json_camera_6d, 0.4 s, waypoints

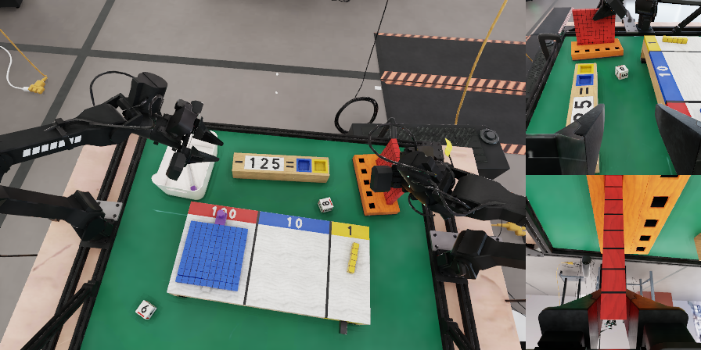R 349 -18 801, -4 -36 93, -100 5 -3, 14. L -109 -56 716, 89 33 32, -15 87 -47, 39. Camera 824, 2 -45 -89
{"right": {"position": [0.349, -0.018, 0.801], "rotation": [0.037, 0.931, 0.363, -0.998, 0.050, -0.028], "gripper": 0.014}, "left": {"position": [-0.109, -0.056, 0.716], "rotation": [0.434, -0.372, -0.820, -0.148, 0.869, -0.472], "gripper": 0.039}}

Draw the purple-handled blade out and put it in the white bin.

{"right": {"position": [0.349, -0.018, 0.801], "rotation": [0.038, 0.931, 0.362, -0.998, 0.052, -0.028], "gripper": 0.000}, "left": {"position": [-0.118, 0.056, 0.726], "rotation": [0.554, -0.322, -0.768, -0.142, 0.872, -0.468], "gripper": 0.040}}
